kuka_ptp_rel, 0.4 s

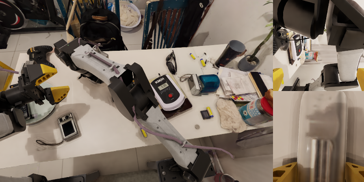R joints 41 157 143 -71 25 79, 450 73 16, 35 -26 -90, -63 -78 -2, 54. L joints 20 102 28 85 89 -102, 314 168 188, 35 -94 0, 2 0 100, 93. Camera 56 -7 578, 44 -14 -88, -15 -98 8

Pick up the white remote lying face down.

R: PTP_REL {A1 0.08, A2 -6.13, A3 -3.80, A4 0.68, A5 0.19, A6 0.10}
R: GRIP(47.3)
L: GRIP(94.0)
